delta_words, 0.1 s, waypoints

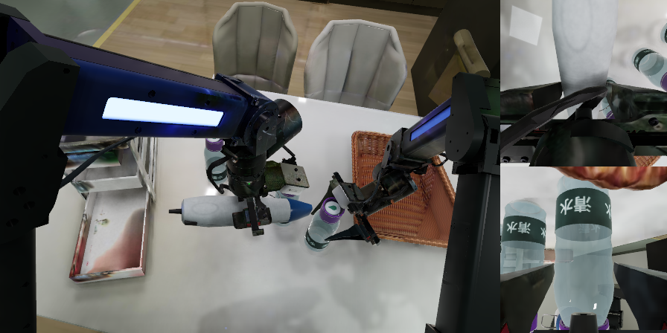R 176 600 295, -81 52 -27, 32 -1 -95, 61. L 11 500 275, 5 100 1, -16 0 99, 54. Camera 693, 2 80 60, 100 -3 0

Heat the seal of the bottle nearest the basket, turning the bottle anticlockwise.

R left 1 up 1 away 1 cw 1 tipleft 1 open 17 L right 0 tipaway 0 close 40
